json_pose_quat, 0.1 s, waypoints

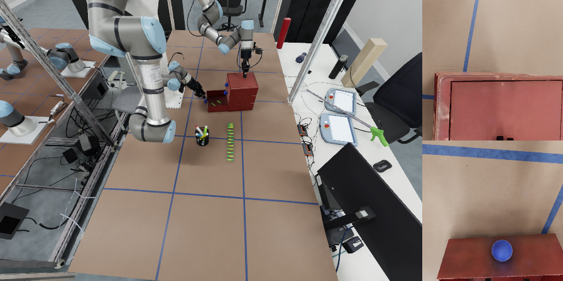R 307 -75 97, 61 6 -79, -8 100 2, 38. L 597 -12 232, 6 -42 -90, 14 -89 43, 8. Camera 431 -1133 1009, -4 58 -82, 100 6 0
{"right": {"position": [0.307, -0.075, 0.097], "rotation": [0.324, -0.033, 0.945, 0.020], "gripper": 0.038}, "left": {"position": [0.597, -0.012, 0.232], "rotation": [0.218, 0.973, 0.077, 0.015], "gripper": 0.008}}

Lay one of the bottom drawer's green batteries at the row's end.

{"right": {"position": [0.317, -0.072, 0.128], "rotation": [0.307, 0.003, 0.952, 0.013], "gripper": 0.026}, "left": {"position": [0.596, -0.012, 0.233], "rotation": [0.216, 0.973, 0.076, 0.015]}}
